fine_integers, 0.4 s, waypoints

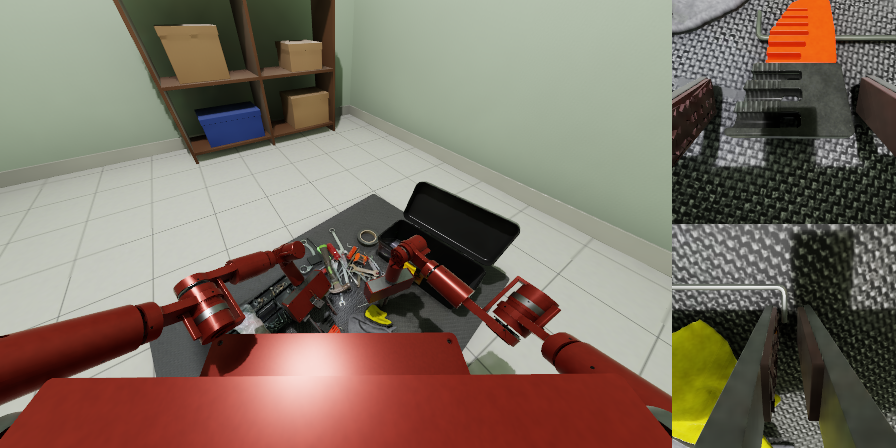R 472 -183 12, 1 0 -100, 35 -94 1, 10. L 401 29 20, -38 -48 -79, -79 62 0, 75. Base. Camera 112 1 798, 71 -1 -71, -1 -100 0
47240,-18281,1217,30868,5596,86,956,40061,2934,2010,11021,-22699,3734,7548,0,0,0

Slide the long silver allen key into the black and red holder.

47347,-18513,1115,30809,5551,80,0,39736,2554,2184,10988,-22603,3773,3566,0,0,0
